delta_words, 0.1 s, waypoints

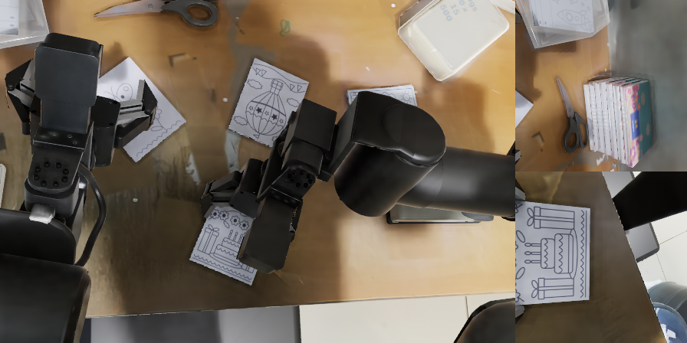R 169 706 54, -15 92 -36, -92 0 38, 93. L -34 574 214, 8 57 82, 99 0 -10, 107. Camera 706, 26 95 18, 96 -27 0

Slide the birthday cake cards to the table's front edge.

R right 41 away 2 ccw 3 close 5
